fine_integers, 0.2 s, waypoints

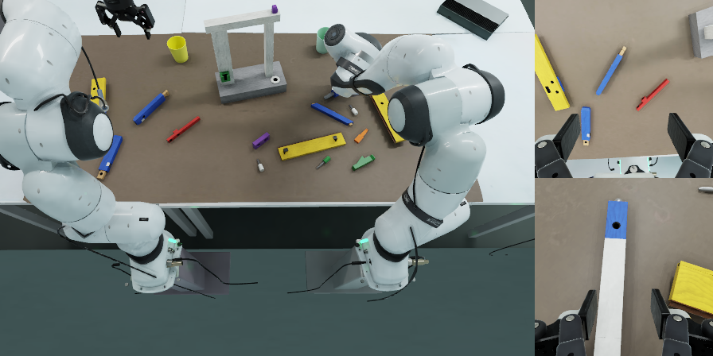R 638 -369 76, 31 -50 -81, -82 -57 3, 52. L 553 404 335, -2 2 -100, -9 -100 -2, 88. Camera -226 3 1034, 40 0 -92, -1 -100 0
63800,-36879,7633,24202,-12523,7618,5168,55285,40446,33487,-31152,1442,388,8777

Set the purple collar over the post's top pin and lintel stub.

65902,-37536,7235,23673,-13047,8168,5237,55286,40447,33490,-31151,1442,386,8781
